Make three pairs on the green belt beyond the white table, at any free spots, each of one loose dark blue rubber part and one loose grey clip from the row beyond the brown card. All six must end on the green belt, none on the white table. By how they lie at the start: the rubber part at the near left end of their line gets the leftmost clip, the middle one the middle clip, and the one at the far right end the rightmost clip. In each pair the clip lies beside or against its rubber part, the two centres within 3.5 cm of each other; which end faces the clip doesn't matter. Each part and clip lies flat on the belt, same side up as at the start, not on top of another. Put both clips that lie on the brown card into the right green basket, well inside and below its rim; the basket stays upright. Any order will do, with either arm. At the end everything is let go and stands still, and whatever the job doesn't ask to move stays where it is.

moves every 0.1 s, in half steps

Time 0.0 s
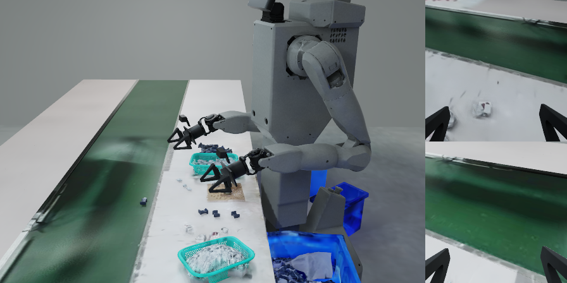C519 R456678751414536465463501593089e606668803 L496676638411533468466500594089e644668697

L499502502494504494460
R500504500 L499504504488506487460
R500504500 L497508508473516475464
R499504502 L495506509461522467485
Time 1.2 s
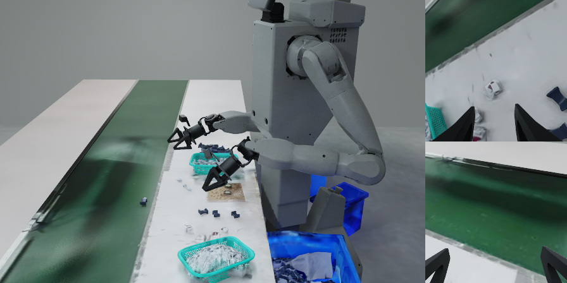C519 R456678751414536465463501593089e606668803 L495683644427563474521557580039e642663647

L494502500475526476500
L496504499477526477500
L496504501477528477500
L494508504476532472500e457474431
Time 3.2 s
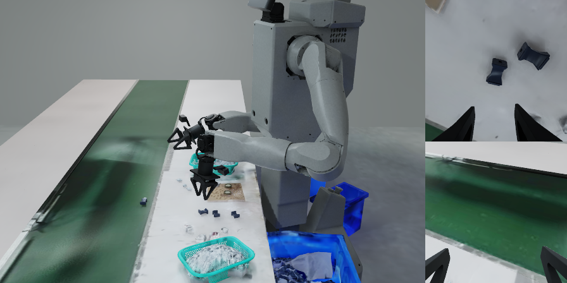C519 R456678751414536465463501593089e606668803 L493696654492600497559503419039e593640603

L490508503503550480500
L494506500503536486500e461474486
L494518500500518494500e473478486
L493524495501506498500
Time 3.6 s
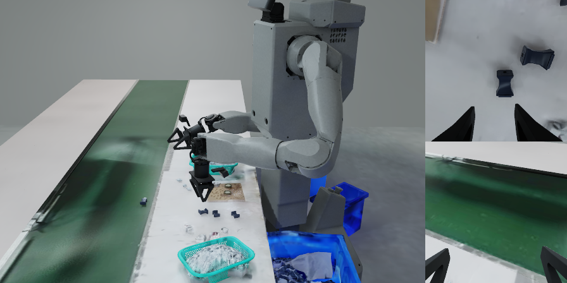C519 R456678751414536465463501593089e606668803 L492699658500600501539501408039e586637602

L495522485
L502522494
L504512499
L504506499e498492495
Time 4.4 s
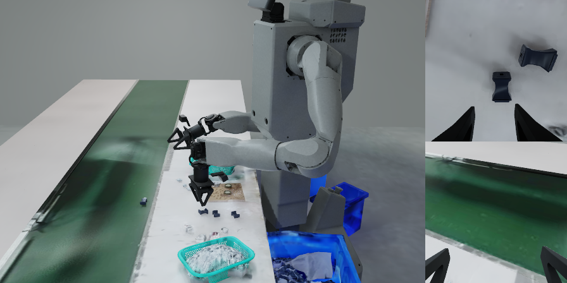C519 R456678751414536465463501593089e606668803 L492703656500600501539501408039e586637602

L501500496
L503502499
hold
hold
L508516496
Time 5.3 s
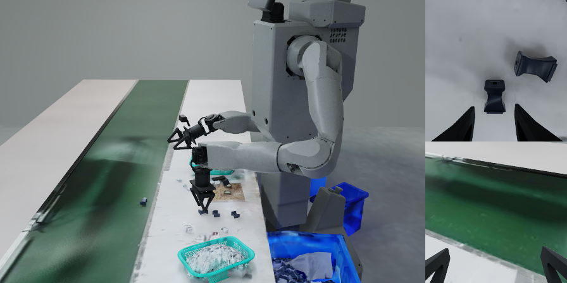C519 R456678751414536465463501593089e606668803 L493707654500600500542500409039e587638602

L502524501
L501520503
L504514508
L503512510e494498498
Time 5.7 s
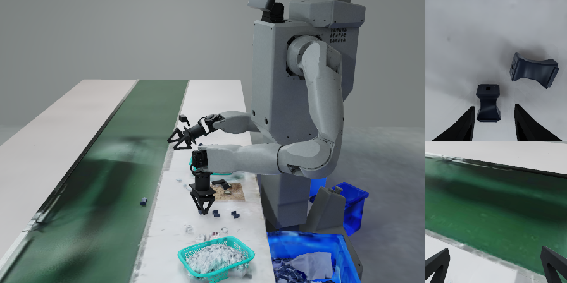C519 R456678751414536465463501593089e606668803 L493711653500600500542500409039e588638603

L501514509e494496498
L499512504
L494506498
L494500500499500502474
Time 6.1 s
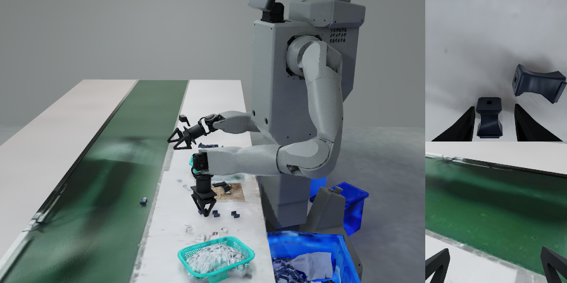C519 R456678751414536465463501593089e606668803 L494713654501600500542500409039e587638602

L497496503499500502474
L499496504500500500484
L499500508
L503504503500502500494
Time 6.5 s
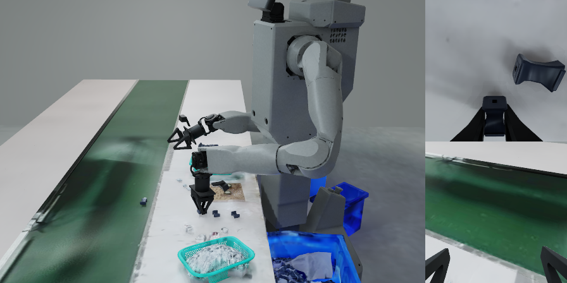C519 R456678751414536465463501593089e606668803 L493712653500600499542500409019e587638602

L502504505500502500494
L502502505502502501494
L501500504502500501504
hold
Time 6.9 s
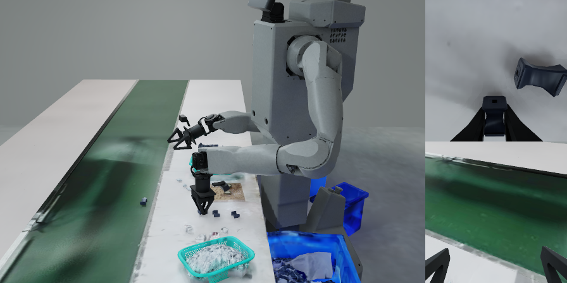C519 R456678751414536465463501593089e606668803 L493712654500600500542500409019e587638602

hold
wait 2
L500480500
L500460500
L471444532500496500500
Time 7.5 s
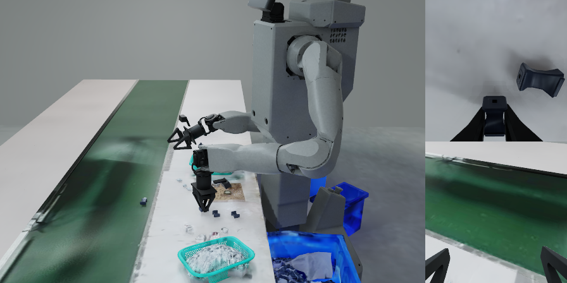C519 R456678751414536465463501593089e606668803 L495710656501600501541500409019e587637602

L438436554499492502500
L417448576501494504500
L418466591505496504500
L429486585502494501500
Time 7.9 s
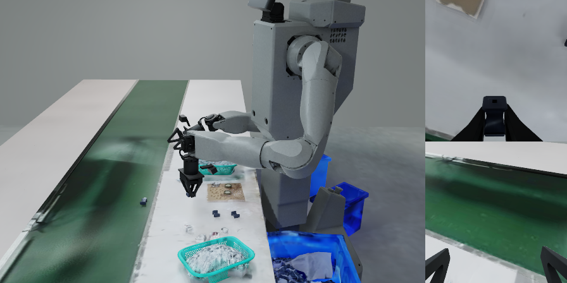C519 R456678751414536465463501593089e606668803 L480700667500600500546500411019e572641609

L435498574500494500500e415506546
L434498576500494500500e414498543
L426488573501494503500
L417482570501492504500
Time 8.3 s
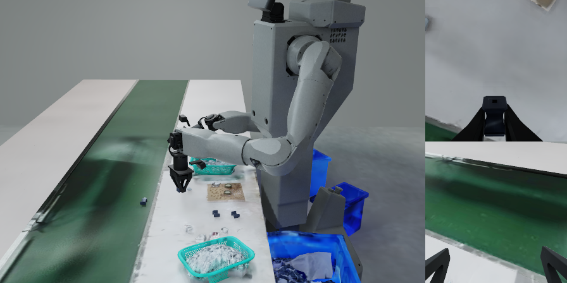C519 R456678751414536465463501593089e606668803 L469701681501600500550499414019e558642619

L425490573501494503500
L432496575502494501500e420490556
L435498579500494500500e420482556
L429492572499494502500
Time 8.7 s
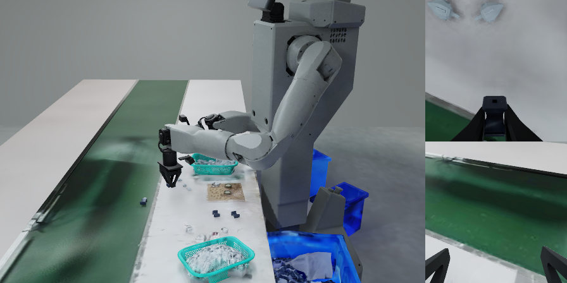C519 R456678751414536465463501593089e606668803 L460703693502600500553499415019e546642629

L421484571501494504500
L428490574501494503500
L434496576502494501500e432478571
L435500574500494500500e433474572
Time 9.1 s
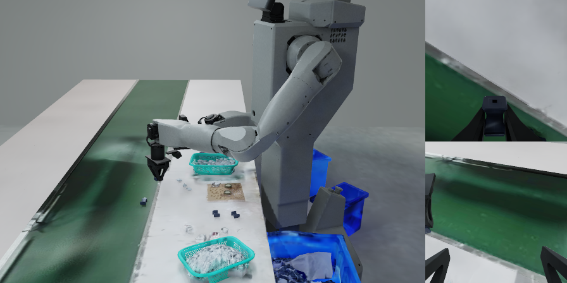C519 R456678751414536465463501593089e606668803 L446701706500600500558500418019e533640642

L434498570499494502500
L432500569501494503500
L439510569502494501500
L458522551
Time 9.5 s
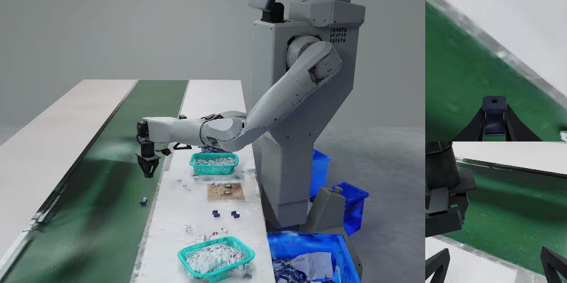C519 R456678751414536465463501593089e606668803 L433704720500600501562500421019e523637658

L475528533500498500500
L490532516
L497538497
L502532494
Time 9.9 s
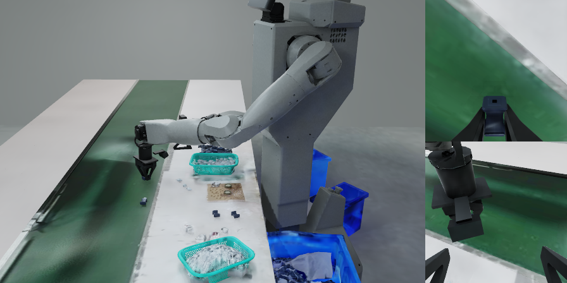C519 R456678751414536465463501593089e606668803 L431708723500600501562501421019e521637665

L503524499
L500512500500500500522e496494499
L499504502500500500522e494492498
L497498501499500502515
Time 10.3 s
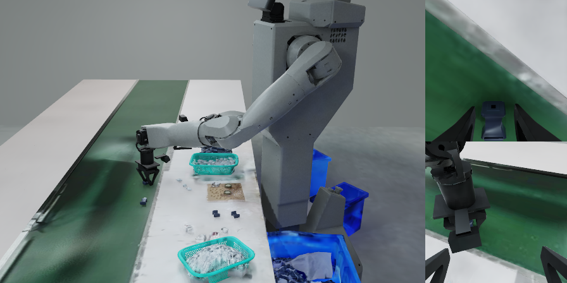C519 R456678751414536465463501593089e606668803 L433713723501600500561499421039e521637665

L492492499
L494494500
L496496499
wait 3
L499480502
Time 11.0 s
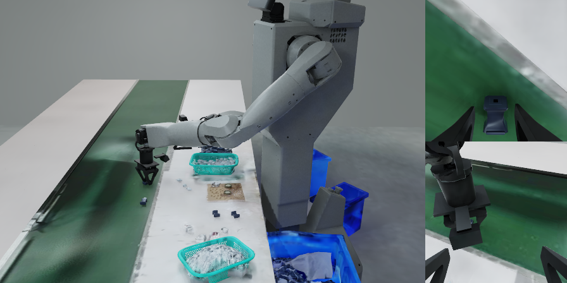C519 R456678751414536465463501593089e606668803 L432712723500600500562500421040e521637664

L500460500500498500500
L515432482500486500500
L530420460500472500500
L549444437500470500500
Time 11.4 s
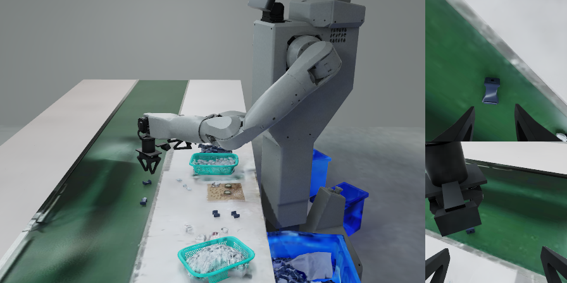C519 R456678751414536465463501593089e606668803 L434700723500600501569501427040e522636659

L560474424498472499500
L569494421499472497500e548502403
L579506424499474496500e552500404
L574502425499474497500
